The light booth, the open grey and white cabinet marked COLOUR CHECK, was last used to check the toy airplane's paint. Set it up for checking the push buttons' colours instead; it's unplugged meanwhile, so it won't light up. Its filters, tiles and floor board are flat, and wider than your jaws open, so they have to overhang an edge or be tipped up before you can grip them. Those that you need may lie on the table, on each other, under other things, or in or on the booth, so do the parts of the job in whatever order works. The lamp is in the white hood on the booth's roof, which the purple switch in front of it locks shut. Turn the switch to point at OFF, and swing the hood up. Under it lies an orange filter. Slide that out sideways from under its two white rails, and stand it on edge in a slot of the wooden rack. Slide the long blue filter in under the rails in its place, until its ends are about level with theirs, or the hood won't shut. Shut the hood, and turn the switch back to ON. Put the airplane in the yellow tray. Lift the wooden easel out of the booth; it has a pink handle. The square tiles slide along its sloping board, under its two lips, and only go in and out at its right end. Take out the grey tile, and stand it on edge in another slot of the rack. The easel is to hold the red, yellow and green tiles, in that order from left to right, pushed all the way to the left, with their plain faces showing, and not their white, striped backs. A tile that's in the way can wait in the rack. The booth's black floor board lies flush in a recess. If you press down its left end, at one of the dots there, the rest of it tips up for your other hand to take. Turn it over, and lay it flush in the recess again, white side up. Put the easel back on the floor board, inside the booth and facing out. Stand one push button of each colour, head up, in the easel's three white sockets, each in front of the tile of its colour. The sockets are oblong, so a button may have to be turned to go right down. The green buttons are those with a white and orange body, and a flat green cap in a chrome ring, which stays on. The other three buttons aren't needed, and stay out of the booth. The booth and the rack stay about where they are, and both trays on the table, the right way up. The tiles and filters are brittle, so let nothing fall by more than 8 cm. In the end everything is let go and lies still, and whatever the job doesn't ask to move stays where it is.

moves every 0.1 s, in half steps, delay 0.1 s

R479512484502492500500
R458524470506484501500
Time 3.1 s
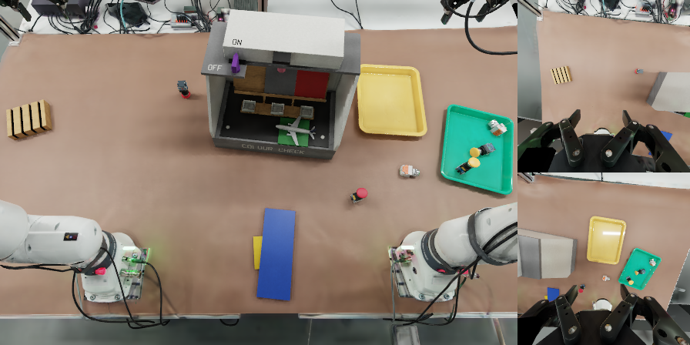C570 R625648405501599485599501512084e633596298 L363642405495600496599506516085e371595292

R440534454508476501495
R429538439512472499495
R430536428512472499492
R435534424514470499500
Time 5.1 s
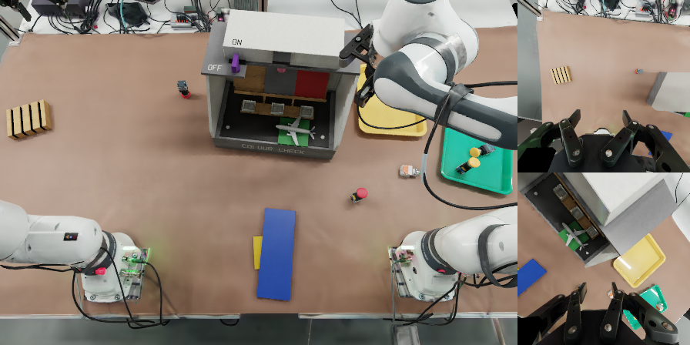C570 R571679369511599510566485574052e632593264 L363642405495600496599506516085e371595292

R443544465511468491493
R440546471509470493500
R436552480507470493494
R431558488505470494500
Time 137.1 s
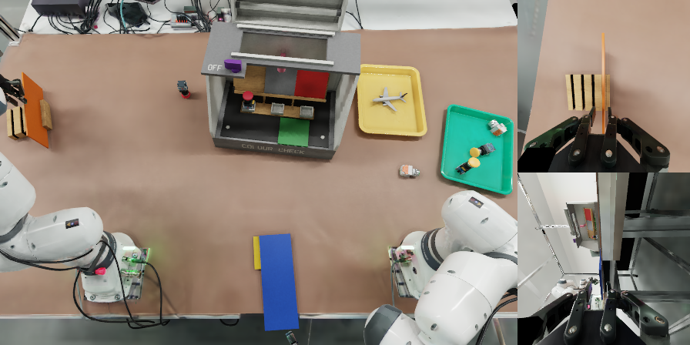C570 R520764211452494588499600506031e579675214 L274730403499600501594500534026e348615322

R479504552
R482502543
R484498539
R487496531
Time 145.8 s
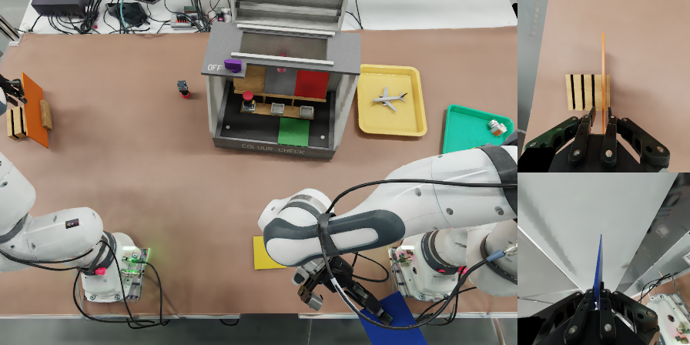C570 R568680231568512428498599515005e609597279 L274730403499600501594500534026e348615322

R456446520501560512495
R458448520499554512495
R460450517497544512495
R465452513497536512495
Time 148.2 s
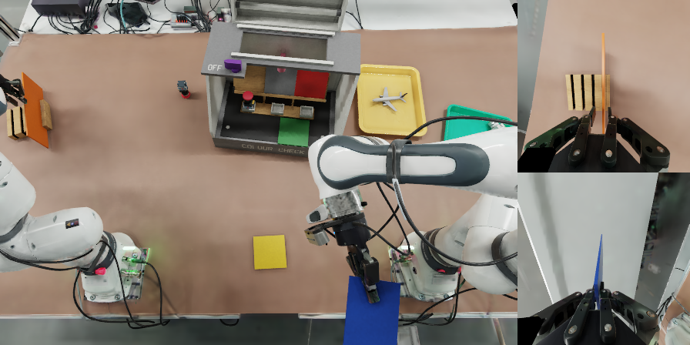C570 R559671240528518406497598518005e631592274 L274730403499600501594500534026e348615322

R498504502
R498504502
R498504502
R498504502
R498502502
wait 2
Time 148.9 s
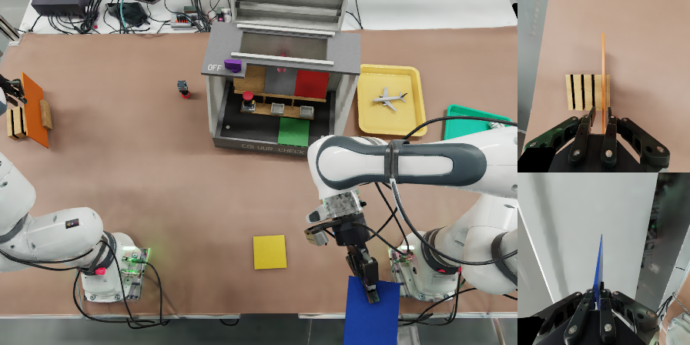C570 R559671240528517406498599517005e631592275 L274730403499600501594500534026e348615322

hold
R494494524500516502495
R486488547500532504495
R485482573499548506495
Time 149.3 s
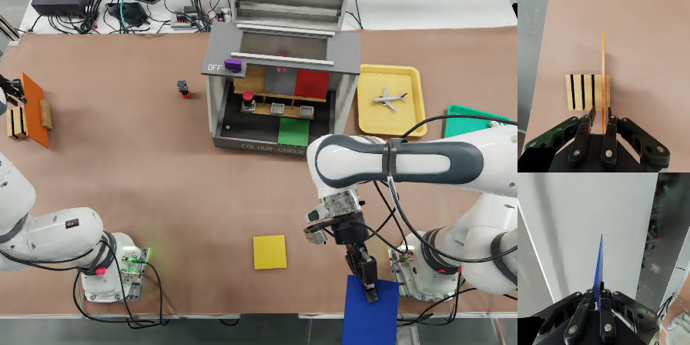C570 R557670244523516404499599516005e632592275 L274730403499600501594500534026e348615322

R490480587499558508495
R506482591499560508495
R516482586501558508495
R525486579501554508495
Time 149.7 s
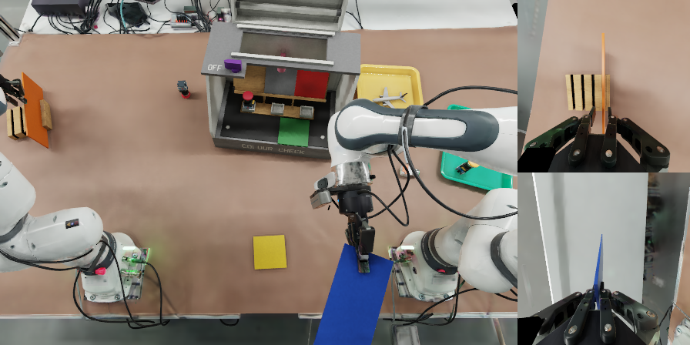C570 R556667260497513401500599513005e637592274 L274730403499600501594500534026e348615322

R527488575501552508495
R532490573501548506495
R536492573502546504495
R540496572502542504495
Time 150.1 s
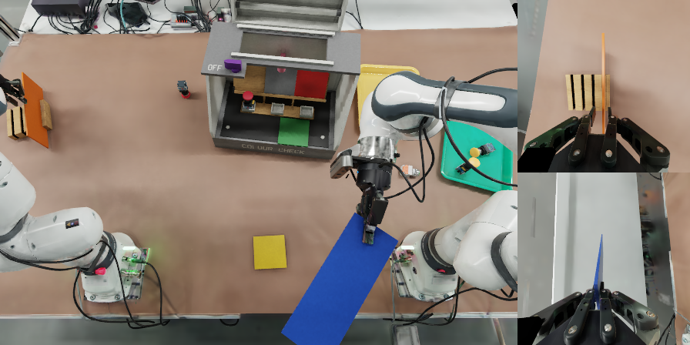C570 R558665272477511403499599511005e643593271 L274730403499600501594500534026e348615322

R546498572502538502495
R554500569502534502495
R556498567500532502495
R560496566500530502495
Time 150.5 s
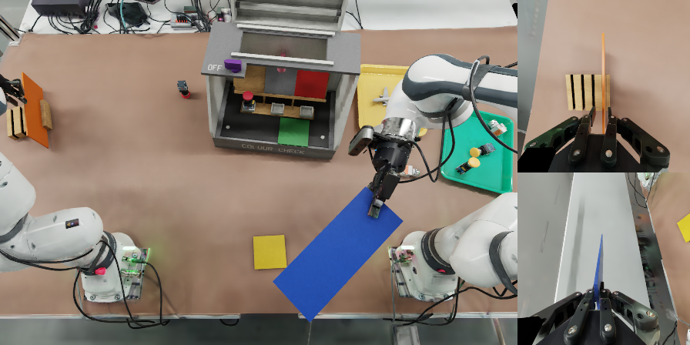C570 R563664286459508409500600509005e647593270 L274730403499600501594500534026e348615322

R560496566500528502495
R561498564502526502495
R560498566502526500495
R560498568502524500495
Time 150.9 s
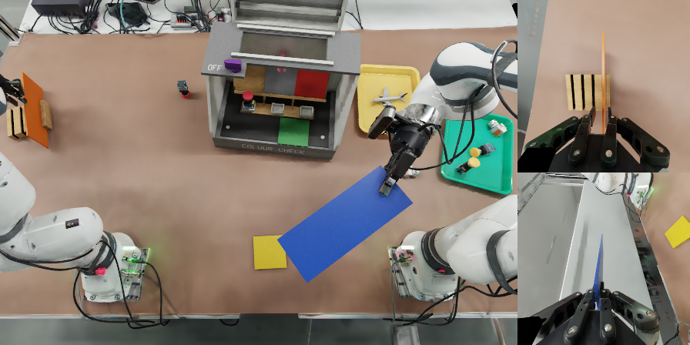C570 R570663298446505416500600506005e649593269 L274730403499600501594500534026e348615322

R562496572502522500495
R562498574502520500495
R562500576500520500495
R561502578498520500495
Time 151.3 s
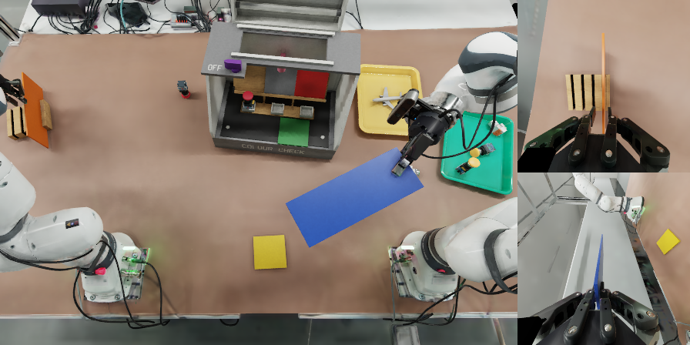C570 R578661310435504424500600506005e649593270 L274730403499600501594500534026e348615322

R561504578498518500495
R562506576500518500495
R563506576500516500495
R564506574502516500495
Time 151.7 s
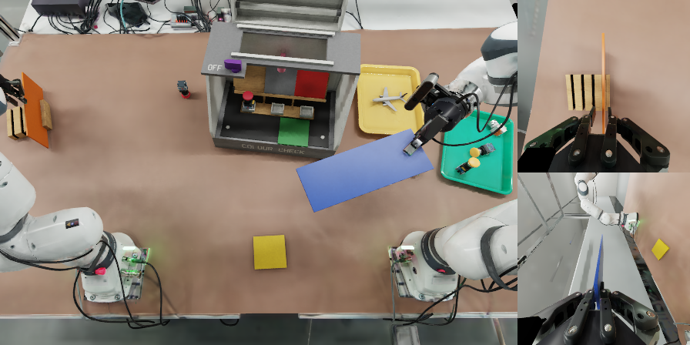C570 R586660323426502432500600503005e648593275 L274730403499600501594500534026e348615322

R566506574502516500495
R566506574502516500495
R566506574502516500495
R564506574502516502495
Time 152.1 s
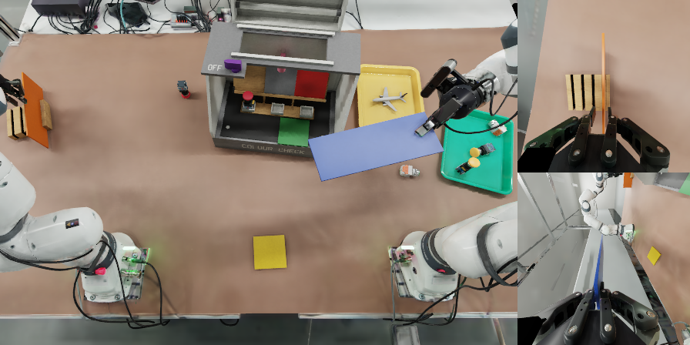C570 R596660336419502441502600501005e645593283 L274730403499600501594500534026e348615322

R563504576502516502495
R561502578502516504495
R561500580502518504495
R559498582504518504495
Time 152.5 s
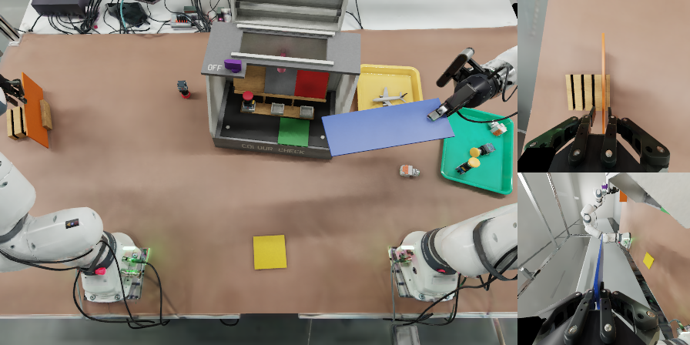C570 R605660346415502447502600500005e644594290 L274730403499600501594500534026e348615322

R561498582504518504495
R561496582504518504495
R563498582502518504495
R563498582502518504495
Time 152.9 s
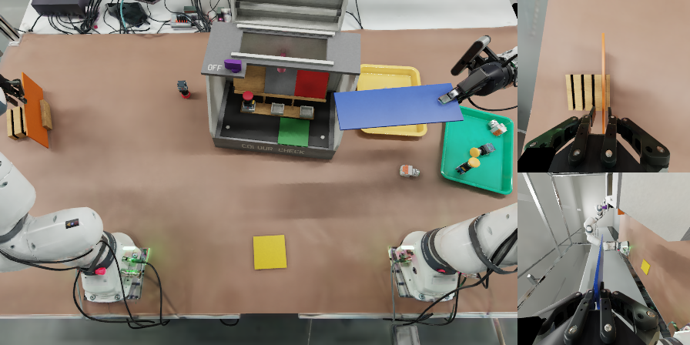C570 R613659358411502455502600499005e642597300 L274730403499600501594500534026e348615322

R565500582504518504495
R565498582504516504495
R567498582504516504495
R567498582502516502495
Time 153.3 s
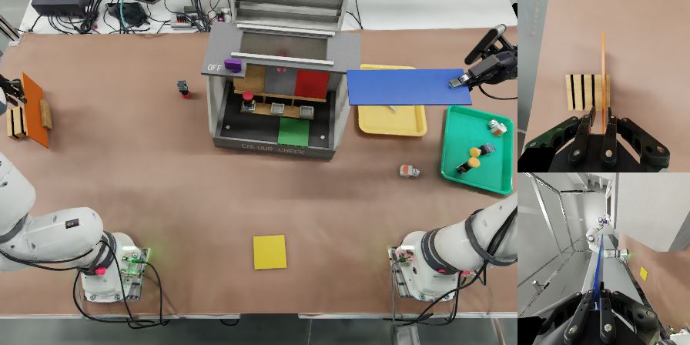C570 R623659371407501464502600499005e642601310 L274730403499600501594500534026e348615322

R569498582502518502495
R569496580500518502495
R571494581500518502495
R567496580500518502495
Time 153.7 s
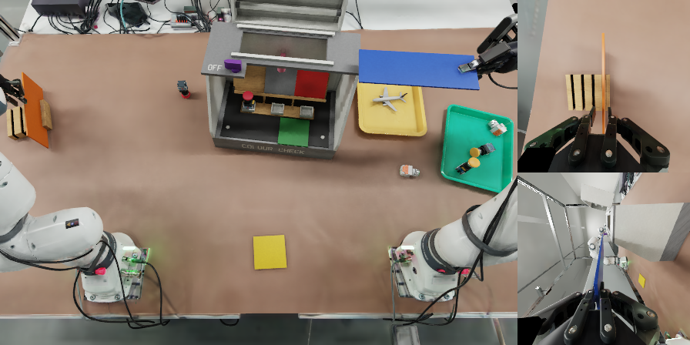C570 R632659383404501473501600500005e643607319 L274730403499600501594500534026e348615322

R565496582500518500495
R528510567500512502495
R494520550500508502495
R479518528
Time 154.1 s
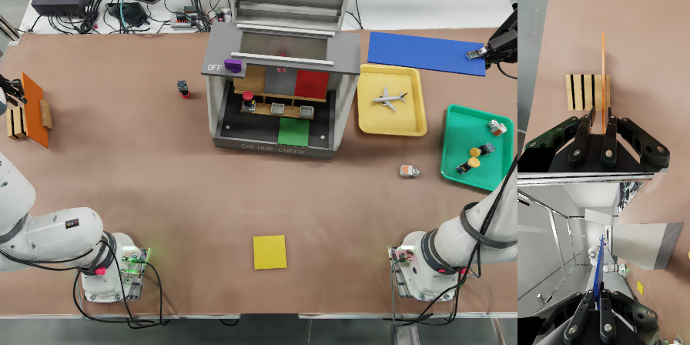C570 R635661392402502478502600499005e645611325 L274730403499600501594500534026e348615322

R466518519
R464516517
R465514515502506500495
R471510511502508502495
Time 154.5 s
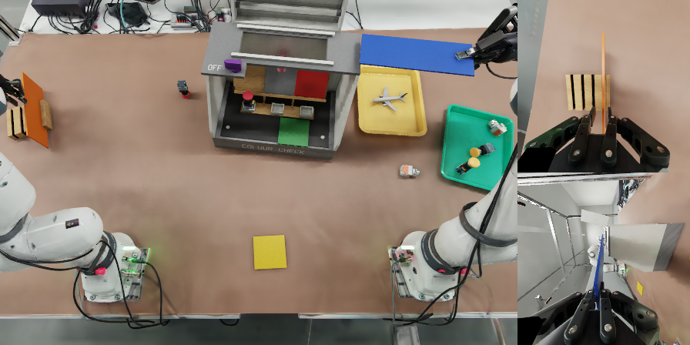C570 R631664394403502476503600499005e643612326 L274730403499600501594500534026e348615322

R473508508502508504495
R477506506502510504495
R480506504502510504495
R480504504502510504495
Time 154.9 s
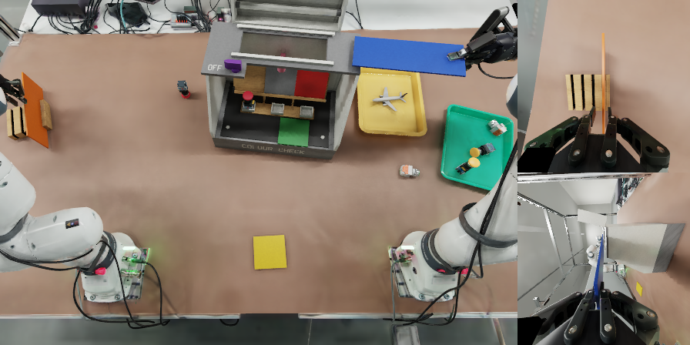C570 R627666395403502476503600498005e642612327 L274730403499600501594500534026e348615322

R480504504504510504495
R478502504504510504495
R482500502504510504495
R488496501504508504495
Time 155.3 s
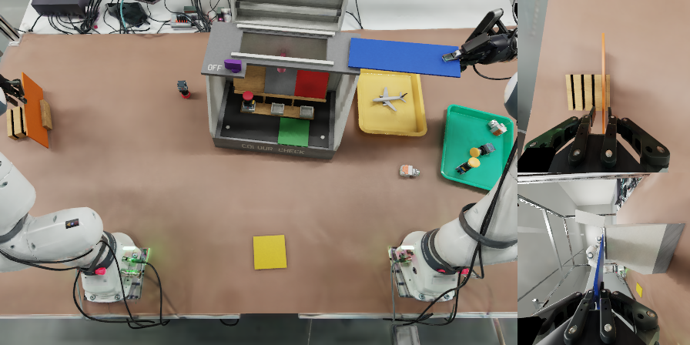C570 R625668395403502476503600497005e641612327 L274730403499600501594500534026e348615322

R492492499504508504495
R494492499506510505495
R496492500506510505495
R496492500506510505495
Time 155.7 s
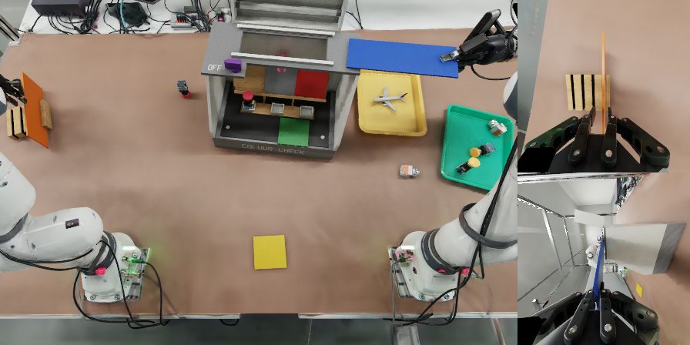C570 R625668395403502477503600497005e641612326 L274730403499600501594500534026e348615322

R496490498504508504495
R496488496504506504495
R498488496
R502492496
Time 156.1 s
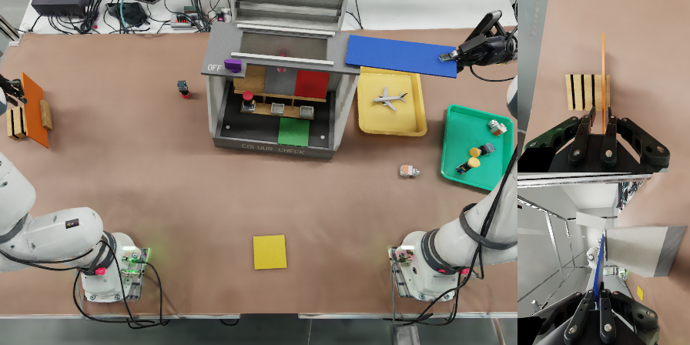C570 R624667395402501480501600499005e641610325 L274730403499600501594500534026e348615322

R504498498
R504502500
R502506502
R500506502
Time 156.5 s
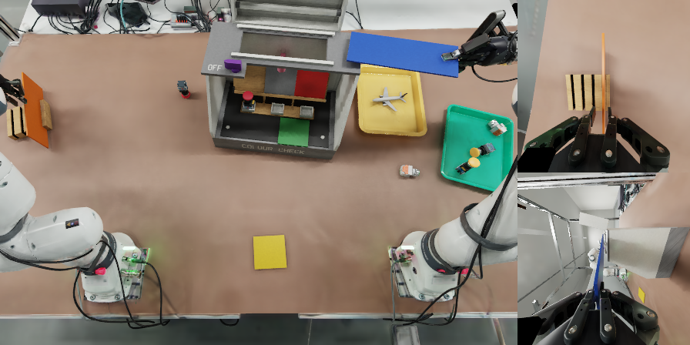C570 R624666395402500481500600500005e642610323 L274730403499600501594500534026e348615322

R500506502
R502506502
R502506502
R502506502
R502506502
R502506502
R494508503
R483510507
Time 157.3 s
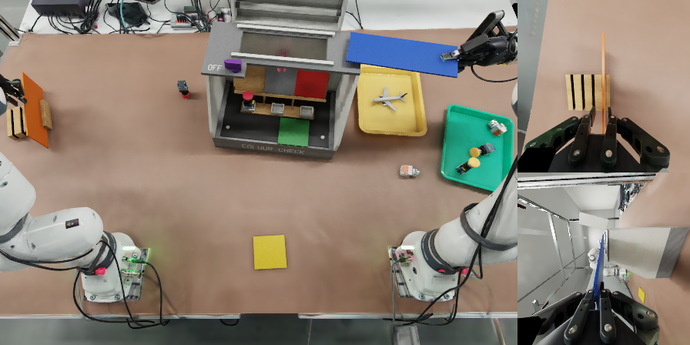C570 R624666395402500481500600499005e642610324 L274730403499600501594500534026e348615322

R475512508
R471512507502498498495
R475508506
R482510504
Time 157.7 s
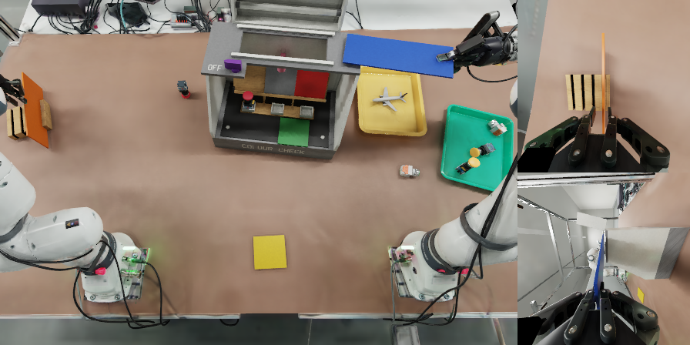C570 R621668396402501480501600500005e641610324 L274730403499600501594500534026e348615322

R486510503
R488514501
R488514501
R486516501
